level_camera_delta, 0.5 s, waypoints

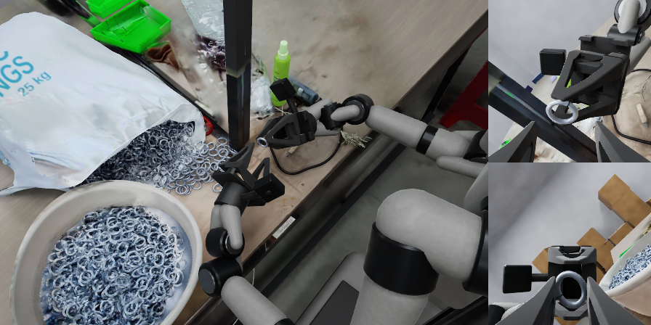R 45 797 542, -71 -40 -57, -64 70 30, 24. L 28 798 505, 43 -1 90, 64 71 -30, 46. Camera 1019, 0 85 52, 100 0 0

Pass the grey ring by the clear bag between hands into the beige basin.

R500500500500500500494 L505499516500500500501
